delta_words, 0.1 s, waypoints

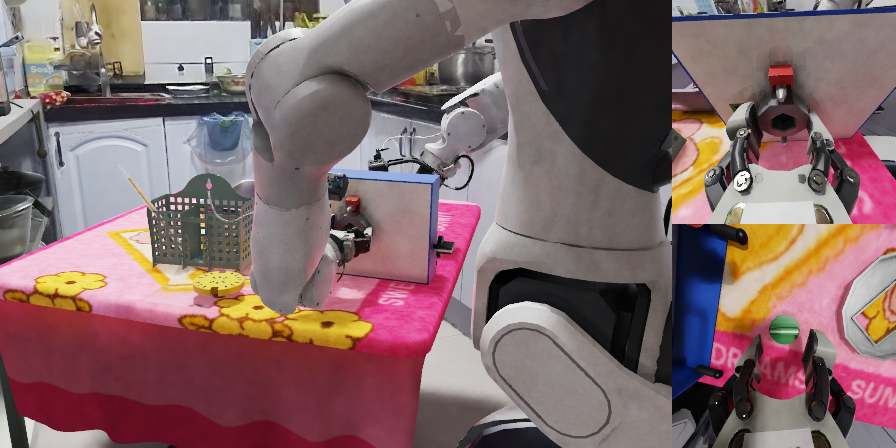R 117 357 1199, -53 85 3, 4 -1 100, 56. L 28 306 1025, 37 0 93, 93 0 -37, 61. Camera 395, 0 28 96, 100 0 0

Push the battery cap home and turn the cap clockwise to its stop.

R left 1 down 7 cw 1 open 1 L right 0 tipaway 0 close 41
